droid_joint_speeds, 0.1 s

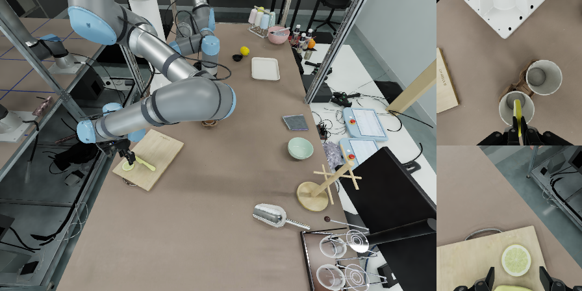R joints -65 -145 128 -51 65 272, -87 -601 67, -14 -20 -97, -81 58 0, 75. L joints -18 -176 -61 -77 -107 -212, 313 -261 205, -7 0 -100, 71 70 -5, 9. Camera 413 -1070 914, -3 57 -82, 100 6 1

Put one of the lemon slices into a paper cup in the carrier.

[0.00, 0.00, 0.00, 0.00, 0.00, 0.00, 0.15, 0.06, 0.06, 0.52, -0.59, 0.04, -0.04, 1.00]
